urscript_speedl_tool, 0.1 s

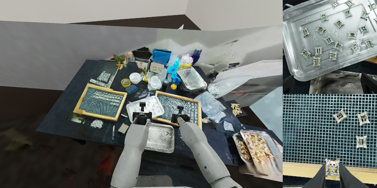R 281 875 393, 4 89 46, 98 7 -21, 19. L 12 806 388, 2 83 56, 100 0 -3, 89. Base. Camera 943, 1 81 59, 100 -1 0

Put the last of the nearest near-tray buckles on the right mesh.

speedl(in_tool([0.127, 0.044, 0.152, 0.03, 0.05, 0.00]), a=5) # right
rq_move(238) # right
speedl(in_tool([0.000, 0.000, 0.000, 0.00, 0.00, 0.00]), a=5) # left
rq_move(3) # left
set_base([0.000, 0.000, 0.00])
